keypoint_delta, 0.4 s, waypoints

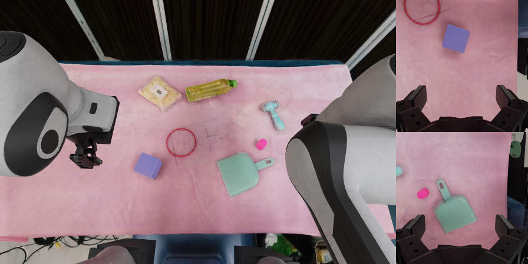R 252 541 147, 1 100 -3, -6 -3 -100, 85. L -236 545 180, 1 100 -4, -6 -4 -100, 85. Camera 846, 0 93 36, 100 0 0

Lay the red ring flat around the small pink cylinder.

R471514518498499457503502543
